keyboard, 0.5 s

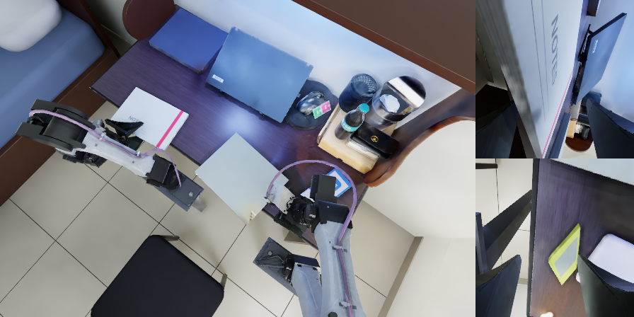R 174 795 58, -35 93 15, 48 4 88, 59. L -366 836 380, 48 31 82, 14 -95 27, 70. Camera 853, 0 95 31, 100 0 0

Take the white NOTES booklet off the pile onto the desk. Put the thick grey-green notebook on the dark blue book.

R> x1 L> x1
